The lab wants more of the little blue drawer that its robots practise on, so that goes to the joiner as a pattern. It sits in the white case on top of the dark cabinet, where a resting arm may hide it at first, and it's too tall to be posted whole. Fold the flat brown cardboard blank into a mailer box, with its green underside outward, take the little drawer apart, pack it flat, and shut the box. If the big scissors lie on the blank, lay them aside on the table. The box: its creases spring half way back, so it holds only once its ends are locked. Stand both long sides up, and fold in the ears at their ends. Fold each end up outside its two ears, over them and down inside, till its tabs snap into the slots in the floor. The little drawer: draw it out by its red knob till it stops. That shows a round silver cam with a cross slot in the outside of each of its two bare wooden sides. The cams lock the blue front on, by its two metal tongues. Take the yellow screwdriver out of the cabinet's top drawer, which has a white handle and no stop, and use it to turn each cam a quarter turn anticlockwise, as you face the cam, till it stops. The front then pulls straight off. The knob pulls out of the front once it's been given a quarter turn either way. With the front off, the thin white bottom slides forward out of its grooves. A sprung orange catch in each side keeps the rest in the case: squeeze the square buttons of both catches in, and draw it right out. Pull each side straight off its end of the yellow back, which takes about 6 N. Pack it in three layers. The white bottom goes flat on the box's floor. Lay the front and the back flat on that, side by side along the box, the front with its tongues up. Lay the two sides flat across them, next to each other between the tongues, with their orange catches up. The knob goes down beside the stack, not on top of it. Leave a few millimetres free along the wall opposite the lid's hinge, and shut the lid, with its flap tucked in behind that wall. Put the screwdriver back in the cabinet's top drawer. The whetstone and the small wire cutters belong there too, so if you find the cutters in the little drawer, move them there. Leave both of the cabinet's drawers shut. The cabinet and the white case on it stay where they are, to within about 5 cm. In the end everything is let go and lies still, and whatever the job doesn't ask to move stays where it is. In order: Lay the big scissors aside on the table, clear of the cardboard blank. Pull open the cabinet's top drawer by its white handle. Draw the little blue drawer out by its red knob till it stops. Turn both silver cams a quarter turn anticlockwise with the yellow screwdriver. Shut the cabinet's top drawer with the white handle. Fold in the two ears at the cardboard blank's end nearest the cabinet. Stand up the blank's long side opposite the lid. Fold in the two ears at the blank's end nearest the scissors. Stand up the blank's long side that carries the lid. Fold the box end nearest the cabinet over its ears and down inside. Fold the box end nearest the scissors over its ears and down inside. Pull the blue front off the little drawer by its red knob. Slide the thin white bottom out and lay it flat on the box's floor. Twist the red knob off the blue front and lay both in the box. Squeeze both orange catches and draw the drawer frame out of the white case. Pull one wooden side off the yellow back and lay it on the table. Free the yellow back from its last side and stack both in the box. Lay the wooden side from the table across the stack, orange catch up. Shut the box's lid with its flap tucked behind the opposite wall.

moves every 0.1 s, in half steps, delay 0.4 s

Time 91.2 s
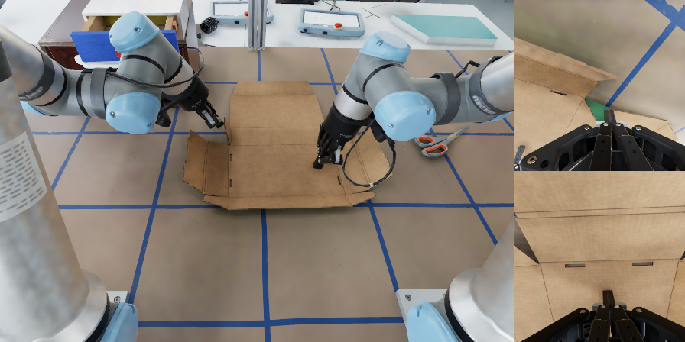C549 R539638380479598500504501400000 L479626406538588530452491587000

L492472308500546504500
L492474290500550504500
R500504498 L492476282500552506500
L488484296500550504500
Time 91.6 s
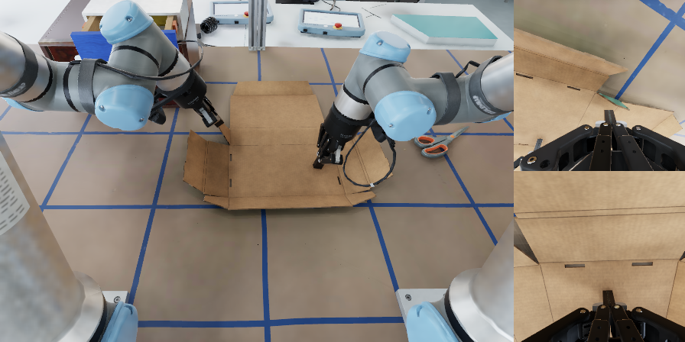C549 R539638380479598500504501400000 L479620398539588527458490590000

L486492312500548504500
L468520350500534504500
R500504498 L454546382500524502500
L454566418500512502500
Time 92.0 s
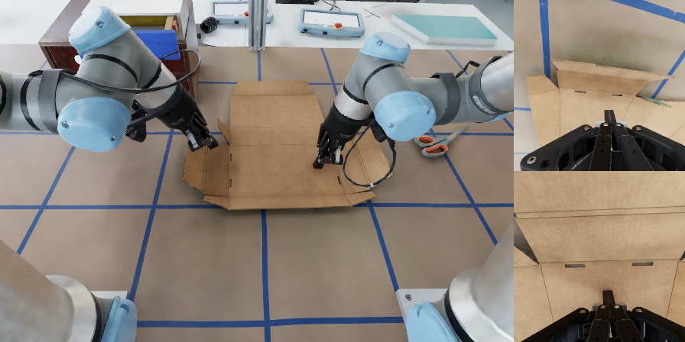C549 R539638380479598500504501400000 L478616374542589519478490597000

L460576446500506500500
L476580468
R500504498 L490580482
L500568490
